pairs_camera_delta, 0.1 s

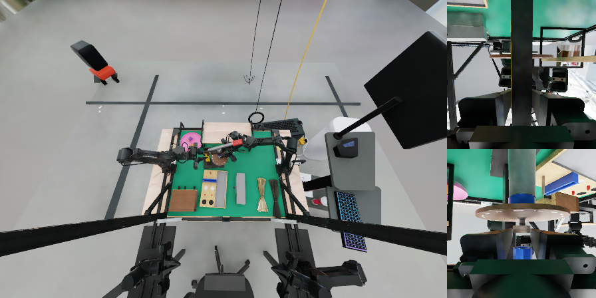R -21 47 922, -82 53 24, 42 82 -38, 26. L -122 48 892, 98 0 21, -9 -91 41, 25. Camera 1024, 0 -41 -91

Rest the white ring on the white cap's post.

R: position x=+0 y=+2 z=+5 rotation rx=+0.5 ry=-0.2 rz=-0.1 grip=-11 | L: position x=+0 y=+0 z=+0 rotation rx=+0.0 ry=-0.1 rz=+0.0 grip=-13
